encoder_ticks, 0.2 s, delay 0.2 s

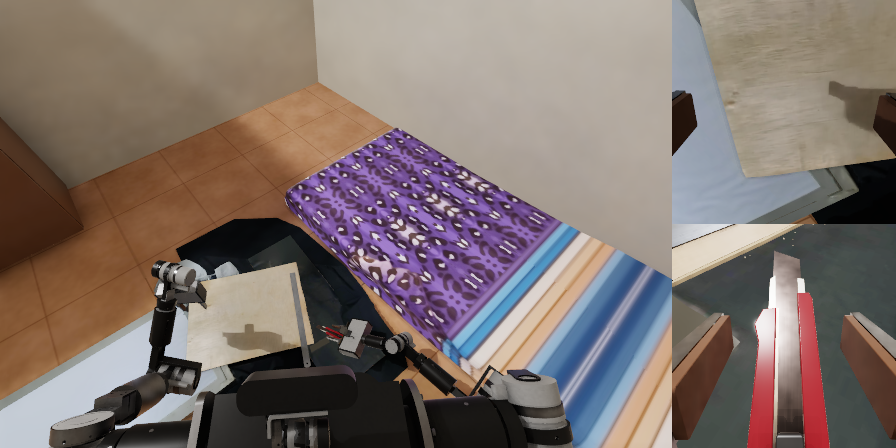R joints 114 -76 -139 -72 67 29 -47, 420 -48 29, 41 74 -53, 87 -49 0, 46. L joints -115 -86 105 -109 -12 131 -21, 489 474 223, 1 2 -100, 2 -100 -2, 74. Camera -41 -53 1352, 62 -3 -79, -7 -100 -2
3346,1182,463,1230,2806,2381,1512,46,743,1071,3242,813,1916,3534,1812,74

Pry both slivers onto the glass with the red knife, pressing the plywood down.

3348,1181,457,1238,2816,2374,1503,44,743,1071,3242,813,1916,3534,1812,74
